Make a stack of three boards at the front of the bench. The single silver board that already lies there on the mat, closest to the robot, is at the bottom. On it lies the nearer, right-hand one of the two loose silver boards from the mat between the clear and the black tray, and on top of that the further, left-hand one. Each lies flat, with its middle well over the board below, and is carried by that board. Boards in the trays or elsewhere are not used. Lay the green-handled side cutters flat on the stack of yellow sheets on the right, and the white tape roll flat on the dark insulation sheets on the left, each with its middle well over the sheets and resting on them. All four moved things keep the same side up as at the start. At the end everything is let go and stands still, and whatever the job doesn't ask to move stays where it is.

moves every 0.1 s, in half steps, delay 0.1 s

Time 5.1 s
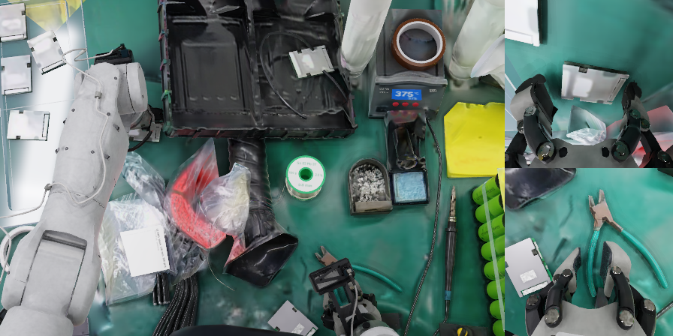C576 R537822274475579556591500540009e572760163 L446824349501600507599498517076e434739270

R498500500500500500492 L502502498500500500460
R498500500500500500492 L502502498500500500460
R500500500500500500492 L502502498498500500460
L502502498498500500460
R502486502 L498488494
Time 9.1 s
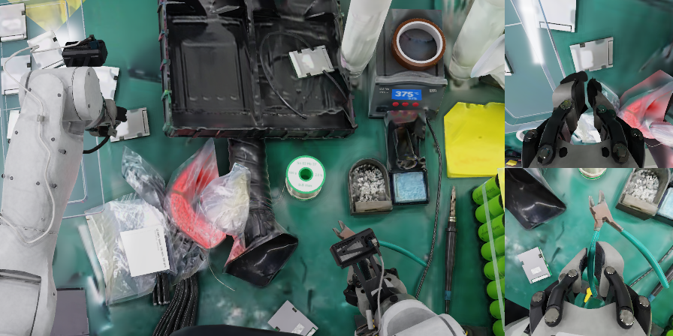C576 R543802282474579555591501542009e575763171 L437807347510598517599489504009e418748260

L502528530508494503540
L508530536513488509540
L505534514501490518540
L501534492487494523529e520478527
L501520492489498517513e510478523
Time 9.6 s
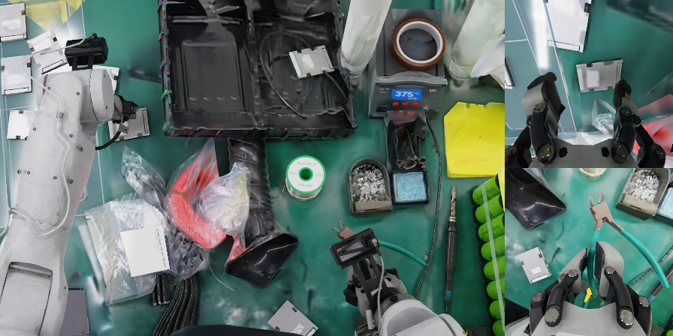C576 R543802282474579555591501542009e575763171 L436815351498598519599500512080e421748261

L510510499505498508500
L518510501514494501500
L520514497514494501500
L518512497510496499500
L518508499508496499500
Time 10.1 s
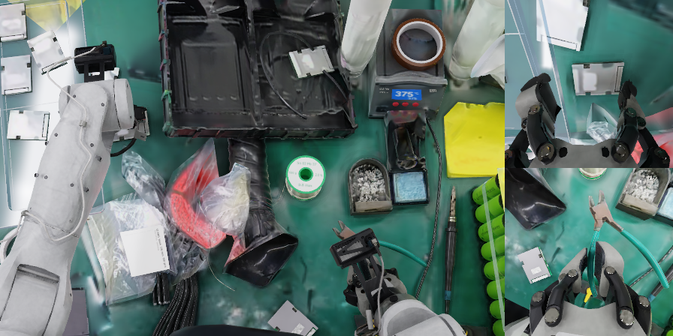C576 R543802282474579555591501542009e575763171 L438817351493596526599503516083e422749260

L512506499506498500500
L512508499508498497500
L510508501508496497500
L512510497508496497500
L512508499508498497500e493508488
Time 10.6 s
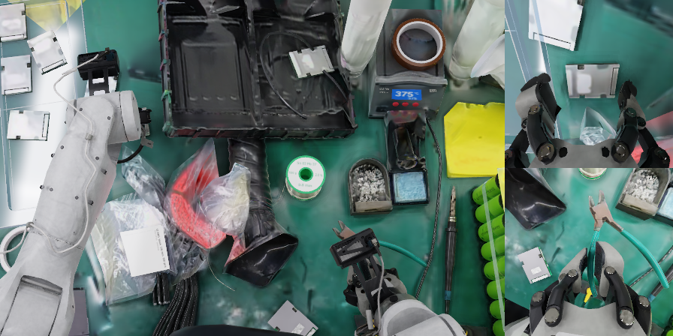C576 R543802282474579555591501542009e575763171 L440819351493595532598501519083e422752256

L508506499e492502495
hold
hold
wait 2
L502508504
L502520506
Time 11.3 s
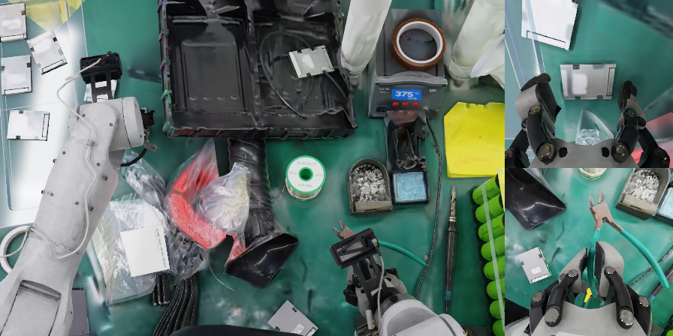C576 R543802282474579555591501542009e575763171 L440820351493594534598500520083e421753255

L504522502
L506518500
L504510500
L504506500
L504502502502500500460
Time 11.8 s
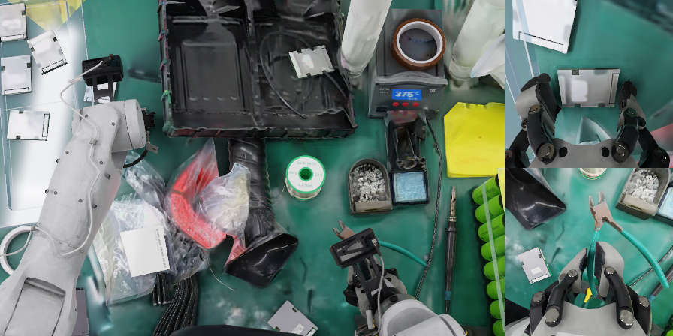C576 R543802282474579555591501542009e575763171 L441824351493594533598500520083e422752256

L504502502502500500460
L506502500500500500460
L504502498500500500460
L504502498500500500460
L504488494
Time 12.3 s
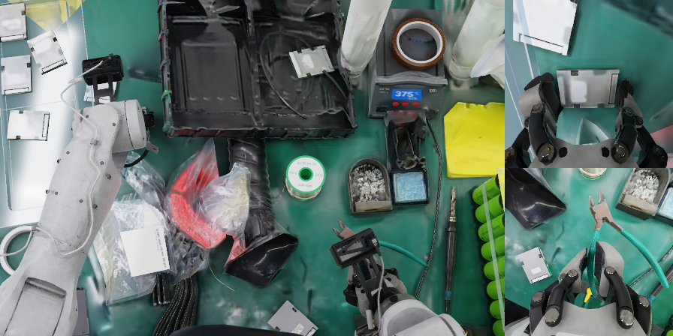C576 R543802282474579555591501542009e575763171 L441824352493594534598500520076e422753256

L501474490
L497466492
L495466490
L498480494
L496492498
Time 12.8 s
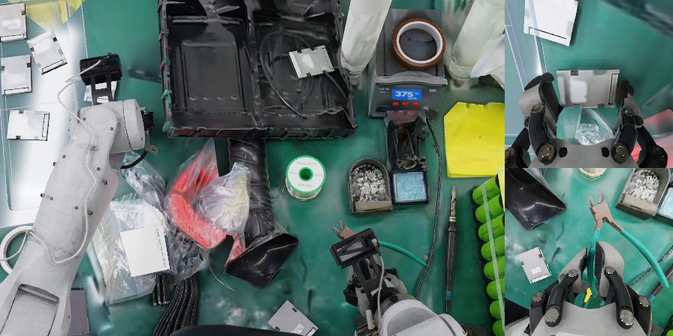C576 R543802282474579555591501542009e575763172 L441818349493594534598500520076e420753254

hold
hold
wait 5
R507488512 L488490507
R512478523500498500492 L479480511500502500490
R523464541504492500492 L470456508500508502490
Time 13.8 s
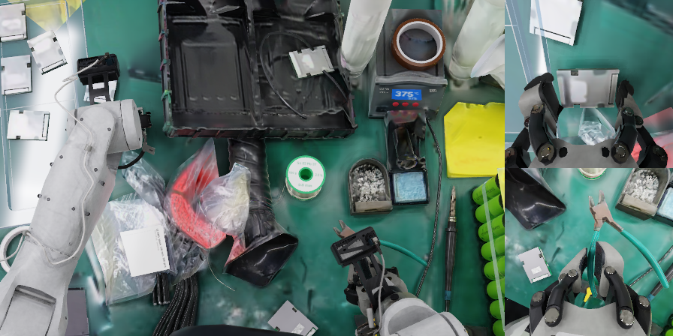C576 R544800284473579555590501543009e577764175 L439816350493594534598501519076e417753254

R531460550504488498492 L468440500500512504490
R542460559504484498492 L485440481500518506490
R542464561504480498492e565488572 L503450460500524506490
R550470561504480498492e575476571 L518466443500526506490e444498472
R552476559504478498492 L522472438500524506490e444494474
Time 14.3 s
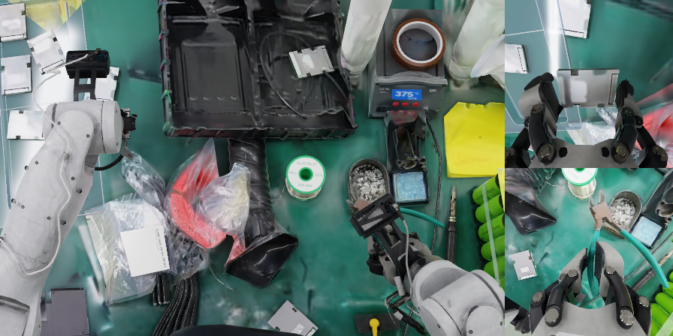C576 R552792296464578551582500557009e587763190 L436804343495594534600505503076e408752251

R556484556500476498492 L526478438500524506490
R560490554496476498492e565456572 L532482438500522504490
R564496552496478498492e565450566 L534488436500522504490
R565500550498482498492 L534490438502522502490e455484479
R554498557506502498492 L534496436502520500490e451478481
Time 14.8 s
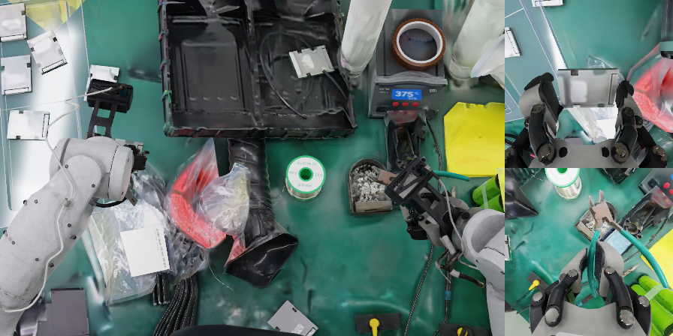C576 R565791309455580540568502573009e599756205 L444800327498594535598508484076e398751243

R542494565516518499492e501496518 L528498438504520502490
R530506560512530501492e489508511 L536502435504520500490
R532520552502536500492 L536506435504518498490
R525528546498538500492 L536510437506518494490e464484474
R527532546496538500492 L534512438506516494490e462480476
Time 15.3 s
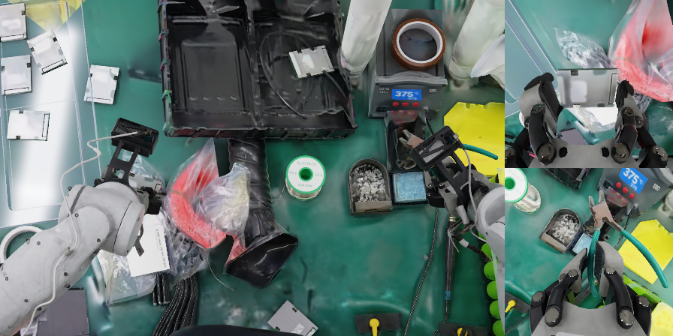C576 R575794323470577556586496552009e597757211 L453800311506592539595507468076e390749237

R529536542496538502492 L532514436504516496490
R531538542496538502492 L538516435504516494490
R531540540496540500492 L536518437501514492490
R531540540496540500492 L536520437501512492490
R529542538496538502492 L538518437500512494490
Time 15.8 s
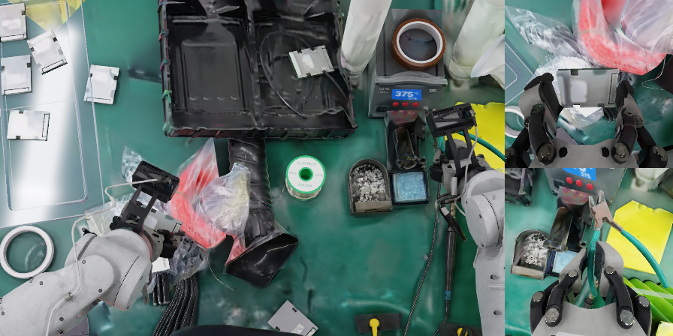C576 R584804333491580560598498518009e589761218 L461804296516590541590504457076e385748230

R533542538498538502492 L540516435498512496490e497502488
R533542538500540502492 L542510439496510498490e504504498
R535542538500540502492 L542508441494510498490
R534542536502538502492 L548502445494512498490
R536540536504538502492 L550502443492512501490
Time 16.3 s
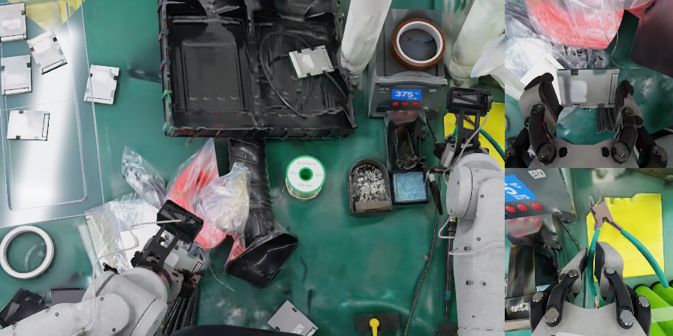C576 R594815343512580559598499482009e581762227 L470807281520591536586501449076e386750228

R526530522504528502492 L552500444492510501490
R515518513502518500492 L555498450492510501490
R511510507500510500492 L559498452492510503490
R506506506 L561498456492510503490
R506504504 L563502460494510500490e548520529
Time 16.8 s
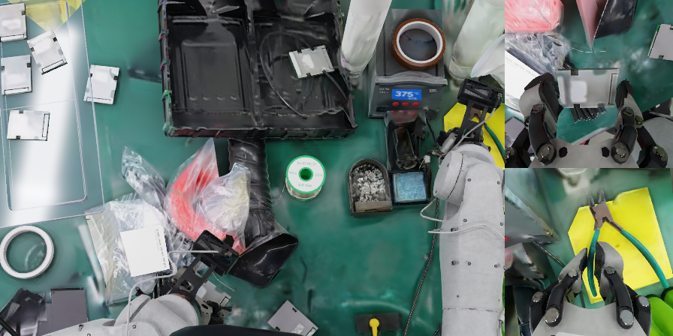C576 R598820346520579558594500467009e576761232 L483807267520594526581499442076e395755231

R504502502 L564504464496510500490e550518529
L566508470498510502490
L569510475500508500490
L571514481500508500490
L569518483502508500490
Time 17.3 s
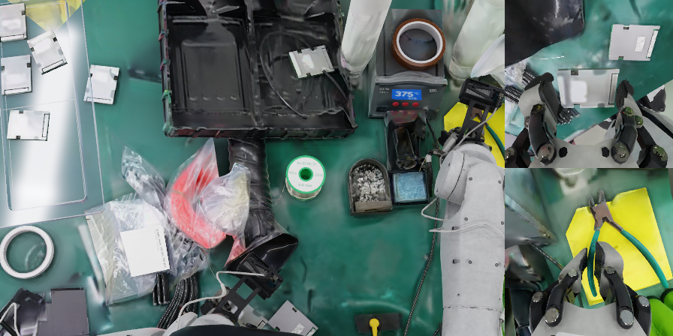C576 R598820346521579558594500467009e576761232 L499810260521595523577498436076e408760235

L570522491504506498490
L564524496
L540516499502502500490
L532516502e531510486
L532520504504502500490e529510484
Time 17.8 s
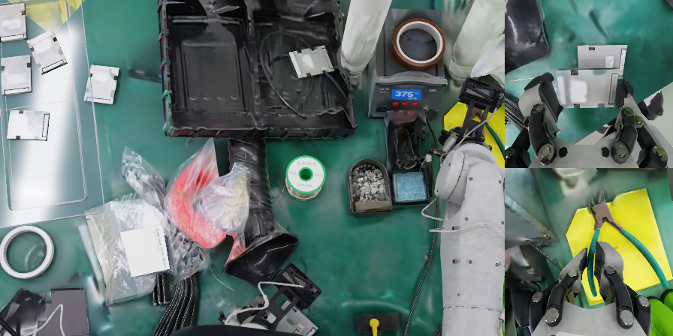C576 R598820346520579558594500467009e576761232 L511815259522594525574500433076e419763235

L530520500
L524516502
L520512501
L514510499
L510512499
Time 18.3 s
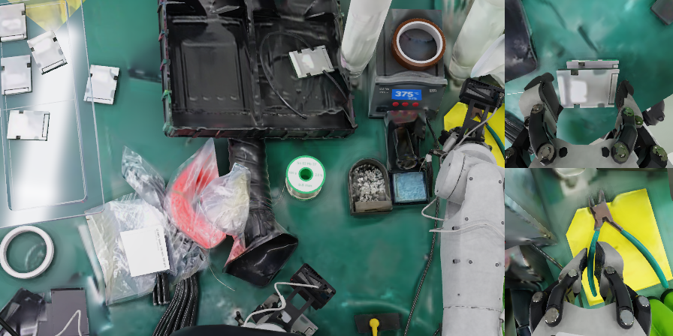C576 R598820346520579558594500467009e576761232 L516818259523594526574500433076e424765233

L508512499
L508510499
L510508499
L510508499
L508508499
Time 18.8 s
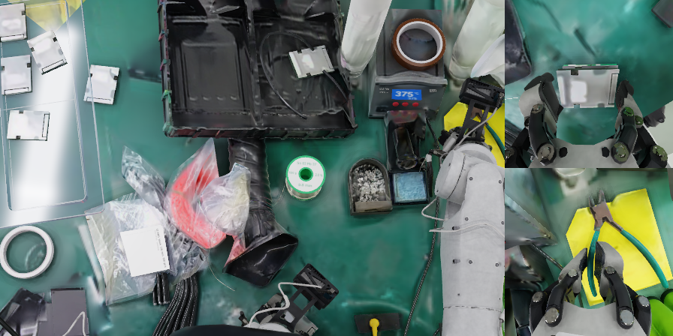C576 R598820346520579558594500467009e576761232 L518821259523594526574500433076e426765233

L506504500
L504500500
Le501502490
Le501502490
hold
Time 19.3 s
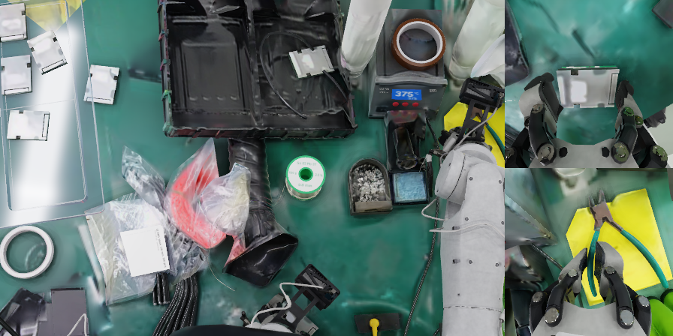C576 R598820346520579558594500467009e576761232 L518822259523594525574500433076e426765232

hold
hold
R500500500500500500522 L500500502500500498515
R500500500500500500522 L500500500500502500515
R500500500500500500518 L498502500500500500513
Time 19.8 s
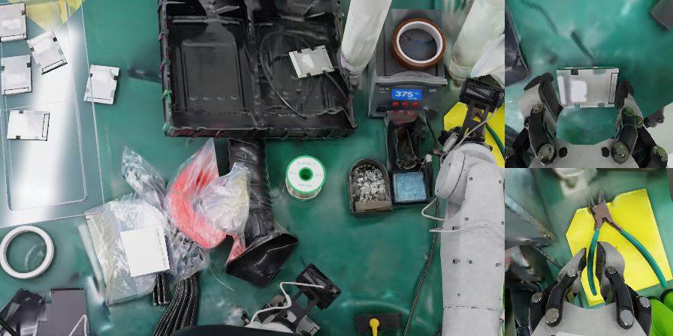C576 R598820346520579558594500467026e576761232 L518821259523594525574500433087e426765231

R500502500500500500505
hold
hold
hold
R500492498500506496500 L496484502
R500482494497512492500 L494466502
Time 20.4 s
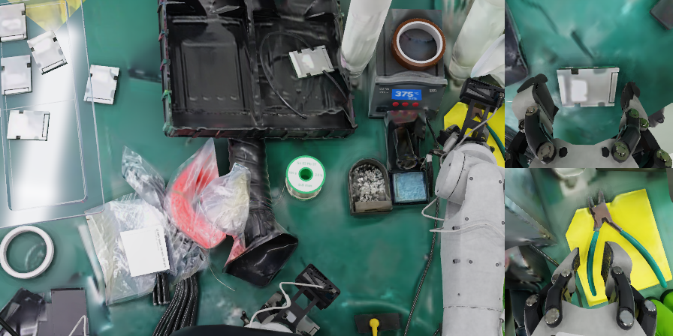C576 R599820346523579557593499464030e576761232 L518821259523594525574500433090e425765232

R485468485499510490500 L486446507502498496500
R476458476501508490500 L481434509
R464456472506494498500 L466436508497494492500
R458456475508480503500 L462438507497490488500
R464458470508478503500 L444458504495486484500
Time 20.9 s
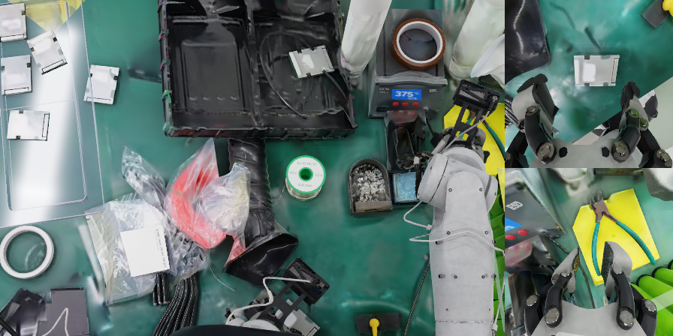C576 R593810341525576560594496465030e576764226 L511807260527593525577495437090e418763232

R466458470508482503500 L438470502495486482500e423492451
R470466474508488503500 L428492503493482484500e419490431
R477474480506490502500 L428504499491482485500
R487490487502494500500 L424512505493484490505
R498498494 L426514509496486494505
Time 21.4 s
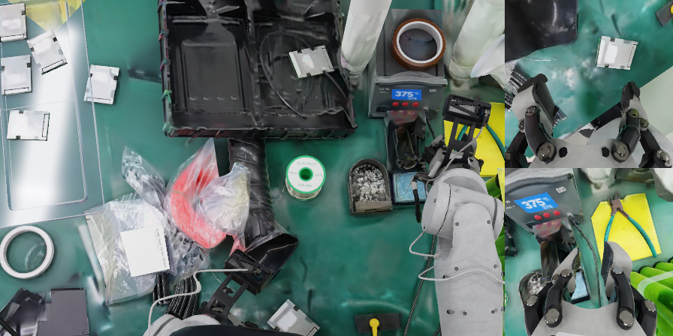C576 R586802336517573566597500476030e579766217 L495805261536590524583481448091e399759222

L429512517498490498507
L429508521500492504505
L432504529505494508506
L434502530505496510500e471478490
L434500532505496514506e476480500
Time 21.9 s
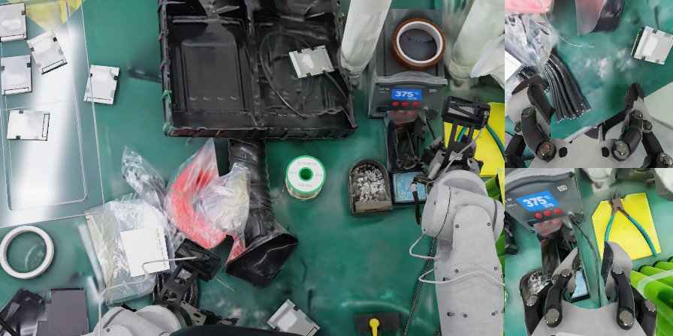C576 R586802336517573566597500476030e579766217 L477807267531591528587484454101e387752217

L434500532505496516500
L436498536505498516505
L436496538503498516500
L434498534501496516505
L432500533501494514500
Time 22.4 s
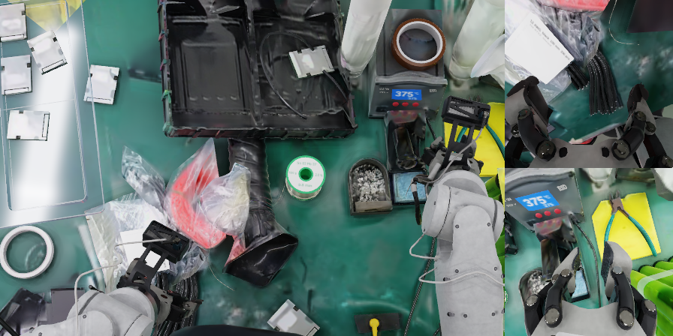C576 R586802336517573566597500476030e579766217 L461807275518594531590498456108e381747218

L430504529501494512505
L430504527499492510500
L429508521497490508500
L427506521496490506500
L425508517496488504500e470458496
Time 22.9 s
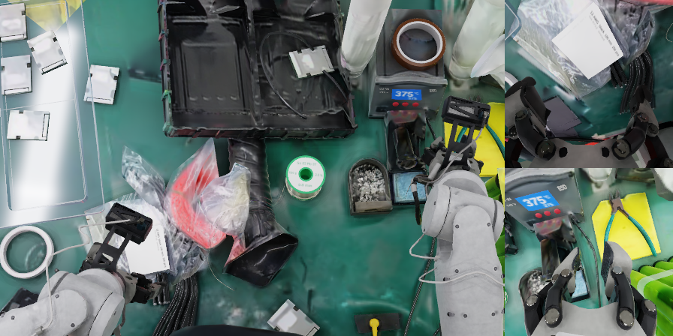C576 R586802336517573566597500476030e579766217 L444808281508595530592504462112e375739218

L425508517496486504500e470458496
L423508513494484504500
L425506513494484502500
L425506511494484500500
L424504509494482500500
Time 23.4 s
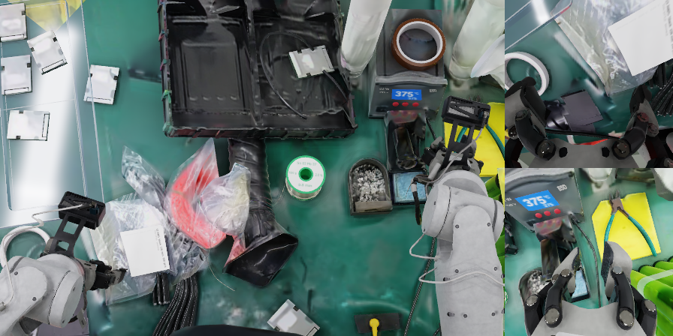C576 R586802336517573566597500476030e579766217 L426809284504597526597503474112e368730216

L422506509494480500500
L425510511496482498500
L425516511496482498500
L430520509494484500500
L456514505496490500500e501506488
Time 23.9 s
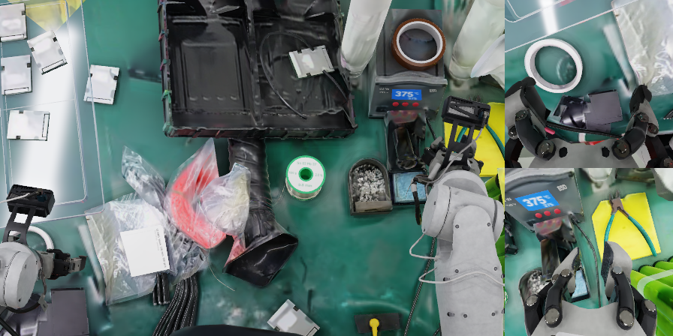C576 R587802336517573566597500476030e579766217 L409812287502598522599501489112e366724213

L468518506498492500500e505512490
L474524506498494498500
L474524508498494498500
L480518507
L488512505
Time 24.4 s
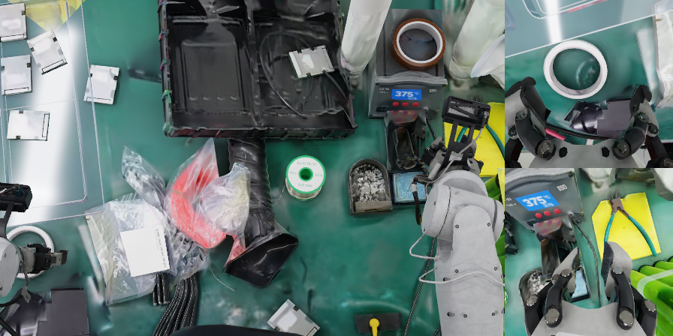C576 R587802336517573566597500476030e579766217 L401817289501598521600501494112e366726211

L492512503
L496512502
L496512502
L496512504500498500500
L496512504
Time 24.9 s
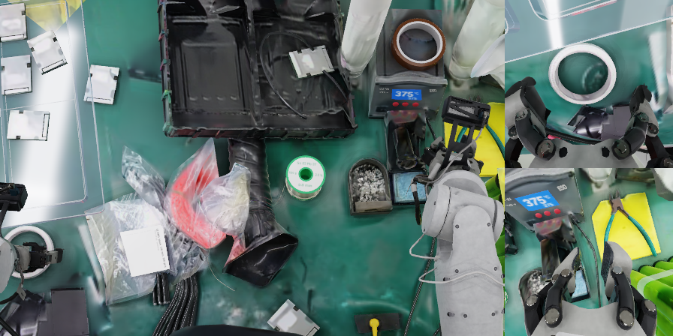C576 R587802336517573566597500476030e579766217 L399819289501598520600501495112e367727212

L498510504
L498508504
L500506502
hold
hold
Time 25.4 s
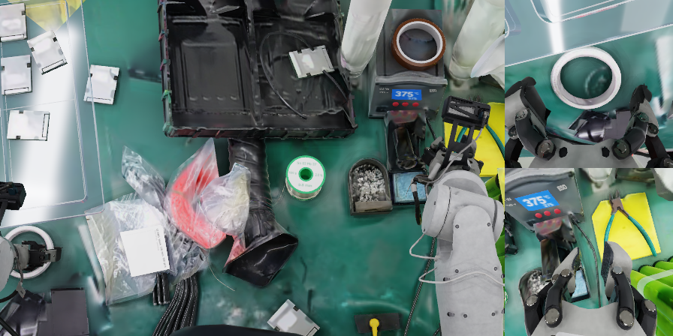C576 R587802336517573566597500476030e579766217 L399821290500598520600501495112e367728212

hold
L500512500
L498520502
L498520500
L500516502
L500512500
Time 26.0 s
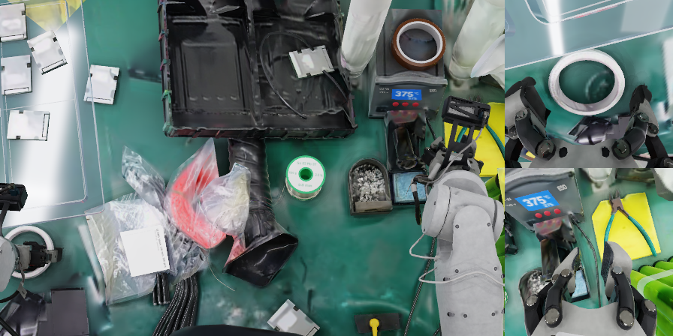C576 R587802336517573566597500476030e579766217 L398824290501598520600501495112e368730212

L502508500
L502504500500500498460
L502500500500500498460
L500500500500498500460
L500500500500498500460
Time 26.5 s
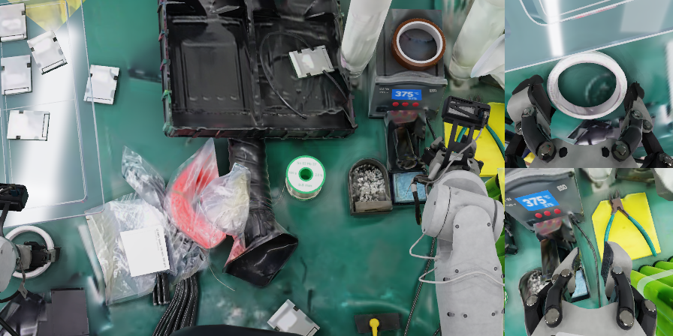C576 R587802336517573566597500476030e579766217 L398825290501598520600500495098e369731212

L502500500500500500460
L502500500500500500460
L502486494
L503472488
L501462488
